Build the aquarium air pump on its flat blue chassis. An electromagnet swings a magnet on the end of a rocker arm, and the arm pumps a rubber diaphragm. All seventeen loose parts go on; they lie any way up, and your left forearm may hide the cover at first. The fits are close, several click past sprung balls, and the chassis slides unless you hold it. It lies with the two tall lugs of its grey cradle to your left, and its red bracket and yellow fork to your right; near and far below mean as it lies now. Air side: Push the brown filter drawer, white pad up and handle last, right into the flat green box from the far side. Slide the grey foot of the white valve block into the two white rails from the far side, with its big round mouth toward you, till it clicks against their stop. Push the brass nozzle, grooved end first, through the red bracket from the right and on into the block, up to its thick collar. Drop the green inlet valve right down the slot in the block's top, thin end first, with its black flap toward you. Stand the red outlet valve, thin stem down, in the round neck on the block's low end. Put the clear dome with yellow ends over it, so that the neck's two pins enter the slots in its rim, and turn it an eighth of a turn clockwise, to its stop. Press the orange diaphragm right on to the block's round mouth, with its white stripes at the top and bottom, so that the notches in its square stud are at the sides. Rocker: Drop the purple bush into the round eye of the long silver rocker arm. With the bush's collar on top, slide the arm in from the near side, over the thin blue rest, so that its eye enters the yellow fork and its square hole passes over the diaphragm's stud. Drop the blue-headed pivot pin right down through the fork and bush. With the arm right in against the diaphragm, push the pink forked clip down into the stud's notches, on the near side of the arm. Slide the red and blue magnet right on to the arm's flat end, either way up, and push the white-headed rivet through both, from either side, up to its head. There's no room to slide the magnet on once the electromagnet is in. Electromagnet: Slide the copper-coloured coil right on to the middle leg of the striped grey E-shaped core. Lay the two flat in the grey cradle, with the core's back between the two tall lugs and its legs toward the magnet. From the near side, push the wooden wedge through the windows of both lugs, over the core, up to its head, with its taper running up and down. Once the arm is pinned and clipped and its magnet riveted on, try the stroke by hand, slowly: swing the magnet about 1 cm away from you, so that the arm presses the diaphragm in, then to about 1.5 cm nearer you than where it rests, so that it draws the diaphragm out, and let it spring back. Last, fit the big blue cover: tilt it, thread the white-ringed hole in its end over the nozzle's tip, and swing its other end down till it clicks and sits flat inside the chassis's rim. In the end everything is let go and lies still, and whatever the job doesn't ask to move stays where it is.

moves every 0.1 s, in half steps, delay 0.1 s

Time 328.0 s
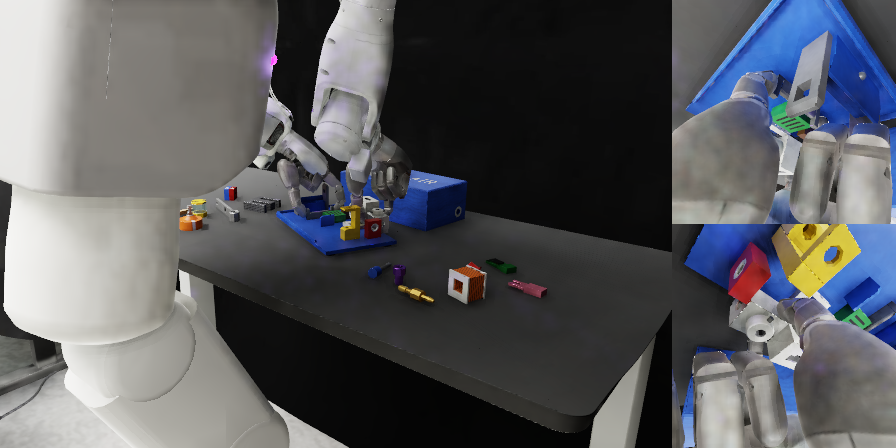C518 R518583505494600498411494456028e514460462 L489585528508599485591499542058e418472540

hold
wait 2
R493502497
R490500497
R489500495
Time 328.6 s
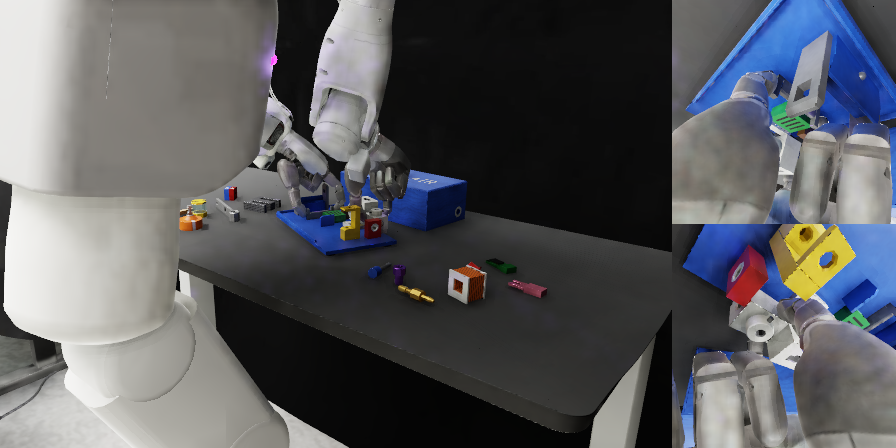C518 R517583505494600498411494456028e513459462 L489585528508599485591499542058e418472540

R490500497
R493500497
R493500497
R493500497
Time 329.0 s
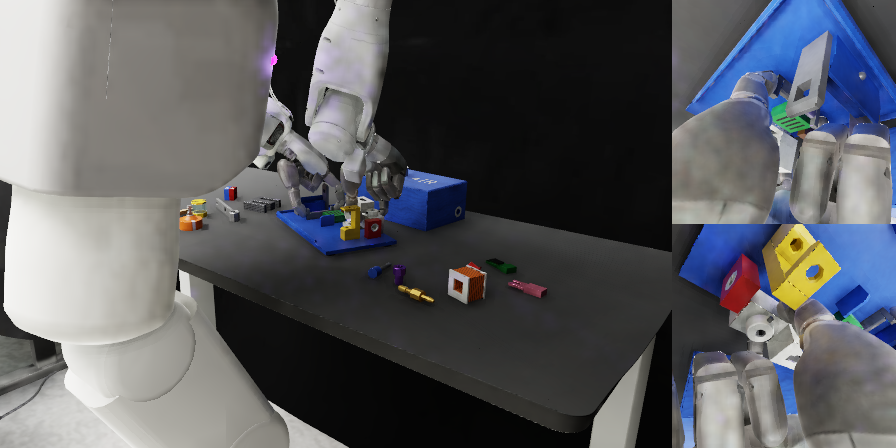C518 R515583504494600498411493456028e513459463 L489585528508599485591499542058e418472540

R493500497
R493500497
R493500497
R493500497
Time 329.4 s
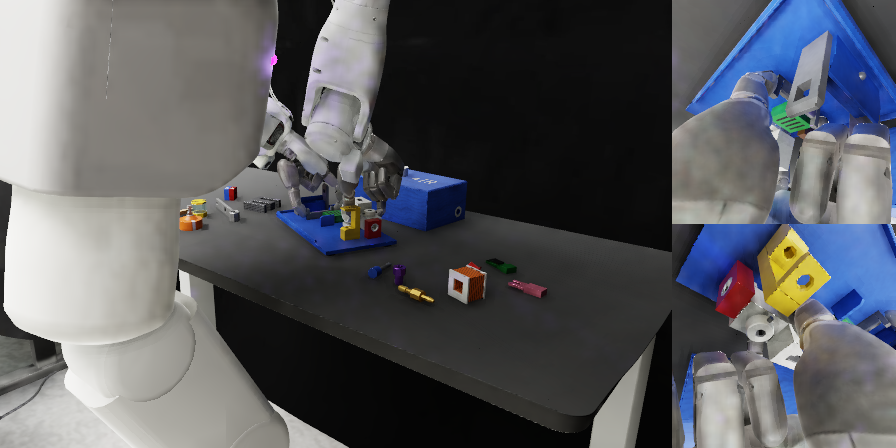C518 R514583503494600498411493456028e512459463 L489585528508599485591499542058e418472540

R493500497
R493500497
R493500497
R493500497
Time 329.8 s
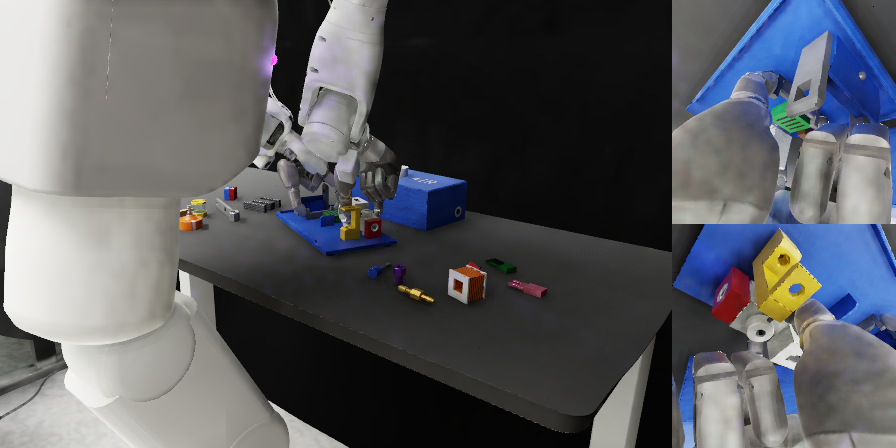C518 R512583503494600498411493456028e512459463 L489585528508599485591499542058e418472540

R494500499
R494500499e490498507
R496500498e490498507
R496500501
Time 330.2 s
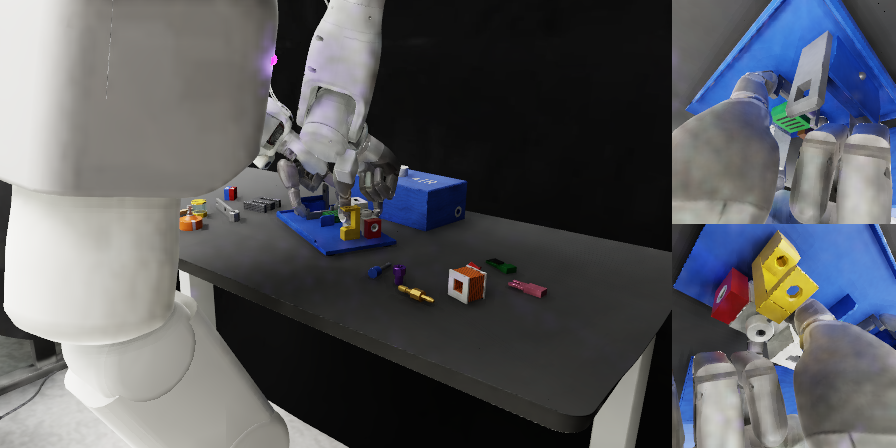C518 R512583502494600498410494457028e511459464 L489585528508599485591499541058e418472540

R496500501
R496502501
R496502501
R496500501
R496500501
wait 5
R498500501500498500514
R498500501500498500514
R498502501500500500511
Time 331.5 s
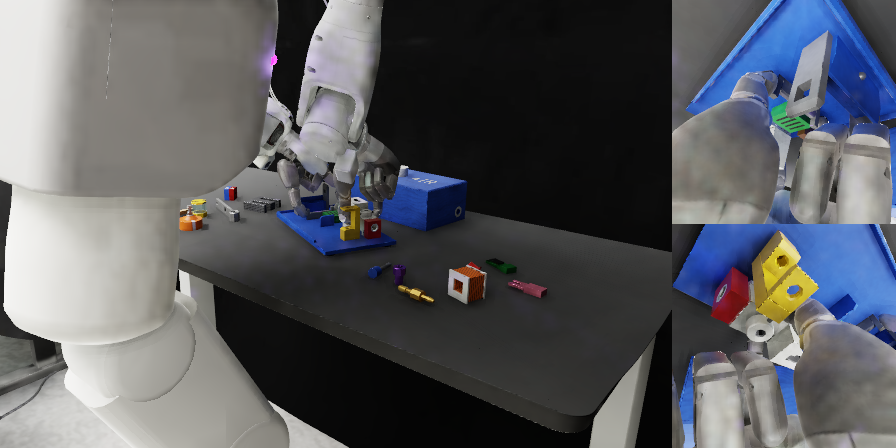C518 R512583502494600498410494456032e510459464 L489585528508598485591499541058e418472540

hold
R503496500
R503490500
R503482500
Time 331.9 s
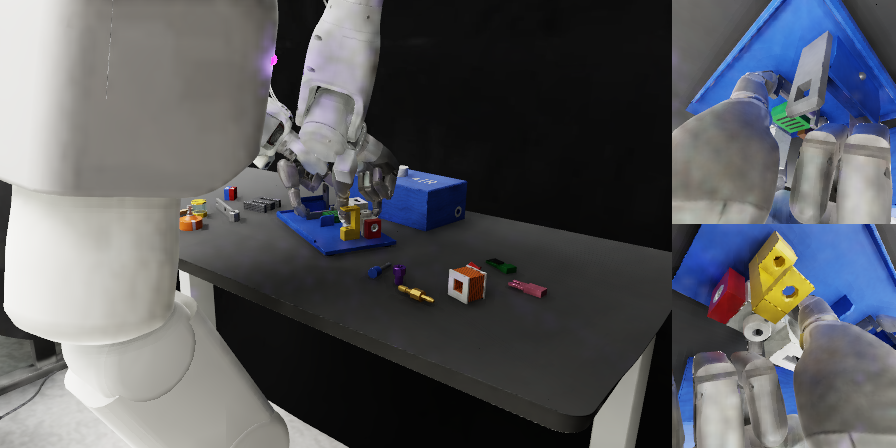C518 R511582503494600498411494456038e510458464 L489585528508598485591499541058e418472540

R503474500
R503472500
R506476501
R506476501
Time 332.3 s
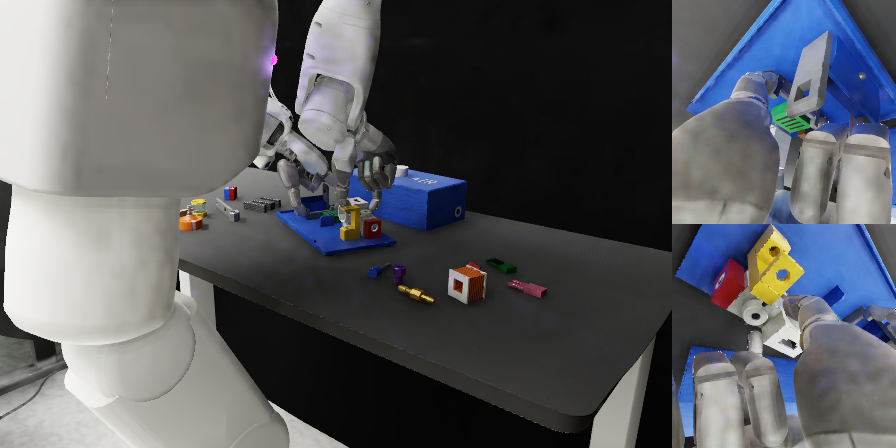C518 R511577503494600498411494456038e510453463 L489585528508598485591499541058e418472540

R503472500
R503472500
R504482502
R503494500
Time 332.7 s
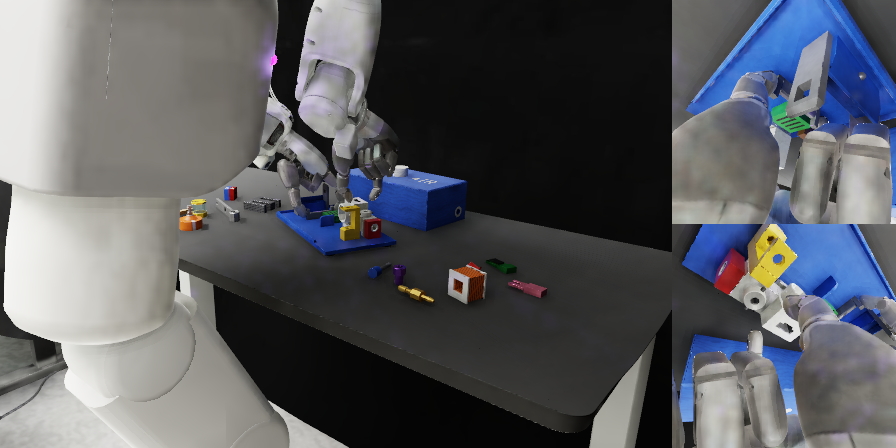C518 R512572503494600498411494456038e510449462 L489585528508598485591499541058e418472540

hold
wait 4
R516496498e507496495
R551486493504498495500e520488483
R596472484508498490500e535478466
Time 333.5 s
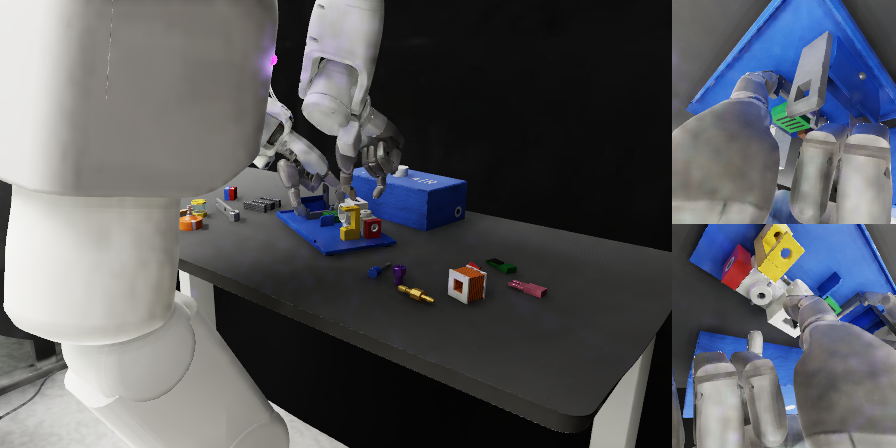C518 R515571502495600498410495456038e512447460 L489585528508598485591499541058e418472540

R632460468510500486500e548470449
R652450445511498485500e557462431
R658444418510498486500e561458413
R648446394508498487500e560460394
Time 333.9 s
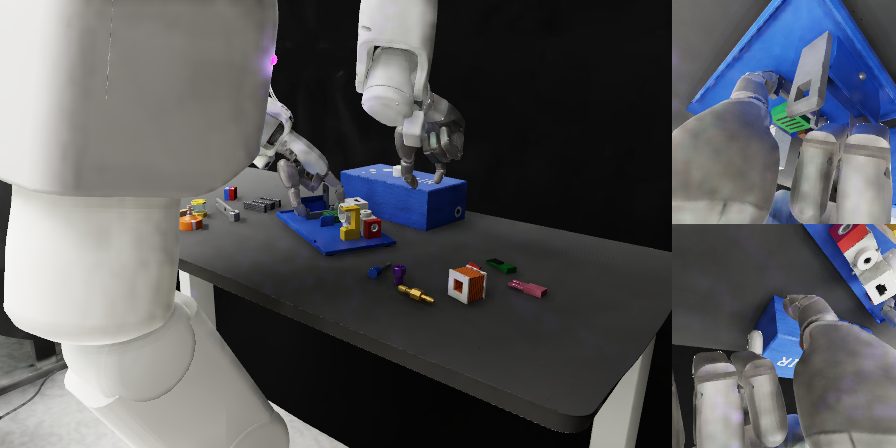C518 R545561492506600506411508454038e522441447 L489585528508598485591499541058e418472540

R622454370507498493500e555466380
R586468354507498500500e547474369
R546486350508496504500e538486363
R505504357510494510500e528500363
